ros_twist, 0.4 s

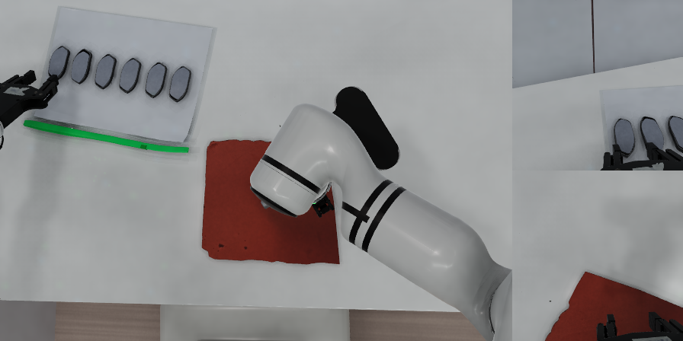R 323 -166 94, 0 0 -100, -85 -52 0, 45. L 503 308 52, 67 -13 -74, -19 -98 0, 37. Camera 282 -191 843, 9 14 -99, 3 -99 -14

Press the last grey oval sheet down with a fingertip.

right_twist: {linear: {x: 0.000, y: 0.000, z: 0.000}, angular: {x: 0.00, y: 0.00, z: 0.00}}
right_gripper: {position: 0.046}
left_twist: {linear: {x: -0.036, y: 0.005, z: 0.051}, angular: {x: 0.00, y: 0.00, z: 0.00}}
left_gripper: {position: 0.036}
